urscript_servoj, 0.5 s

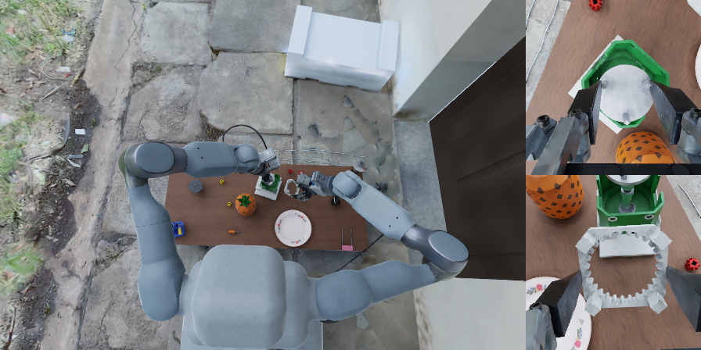R joints 12 19 -69 109 47 -26 -34, 408 -158 318, 16 55 -82, 96 -29 0, 70. L joints -48 -77 107 -95 -113 31 2, 458 -53 326, 9 -30 -95, -91 -42 5, 40. Camera 70 -38 1529, 31 1 -95, 3 -100 0
servoj([0.2018, 0.3398, -1.2065, 1.8977, 0.8153, -0.4486, -0.5856]) # right
rq_move(79) # right
servoj([-0.8301, -1.3386, 1.8594, -1.6524, -1.9678, 0.5390, 0.0266]) # left
rq_move(155) # left

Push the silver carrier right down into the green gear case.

rq_move(111) # right
servoj([-0.8445, -1.3911, 1.8334, -1.6473, -2.0789, 0.6023, -0.0753]) # left
rq_move(186) # left
